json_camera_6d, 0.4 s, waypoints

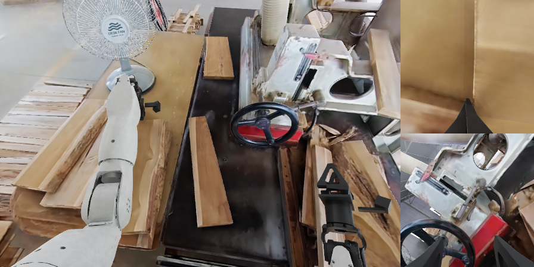R 377 109 560, 24 -82 52, 58 55 60, 52. L -278 -62 915, -3 55 84, 10 83 -54, 0. Base. Head 16 52. Camera 715, 0 -61 -79
{"right": {"position": [0.377, 0.109, 0.560], "rotation": [0.778, -0.161, -0.608, 0.583, 0.548, 0.600], "gripper": 0.052}, "left": {"position": [-0.278, -0.062, 0.915], "rotation": [0.994, -0.069, 0.081, 0.102, 0.835, -0.541], "gripper": 0.000}, "base": [0.000, 0.000, 0.000], "head": [0.280, 0.910]}

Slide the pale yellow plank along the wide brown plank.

{"right": {"position": [0.375, 0.108, 0.560], "rotation": [0.853, -0.080, -0.516, 0.465, 0.564, 0.682], "gripper": 0.052}, "left": {"position": [-0.276, -0.037, 0.893], "rotation": [0.994, -0.068, 0.081, 0.100, 0.855, -0.510], "gripper": 0.000}, "base": [0.000, 0.000, 0.000], "head": [0.280, 0.910]}
